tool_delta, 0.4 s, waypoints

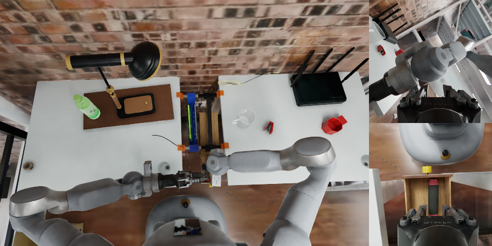R 126 1218 134, -5 100 3, -100 -5 4, 33. L 81 938 76, 99 -7 10, -1 -87 -50, 32. Camera 1148, 0 95 31, 100 0 0

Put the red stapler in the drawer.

R507507398499499500501 L500500500500500500501
